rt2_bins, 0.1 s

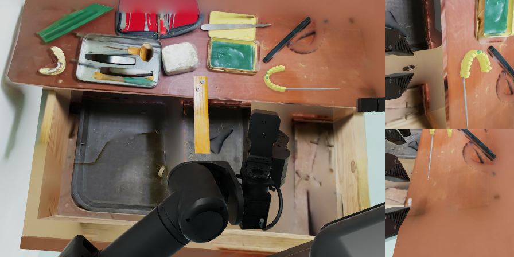R 188 -270 222, 19 26 -95, -27 -91 -31, 42. L 203 -74 146, 32 -35 -88, -49 -86 16, 30. Camera 213 135 1056, 6 -8 -100, -34 -94 5

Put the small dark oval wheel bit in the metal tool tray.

0 128 127 128 127 128 128 156 126 121 111 140 133 141 183
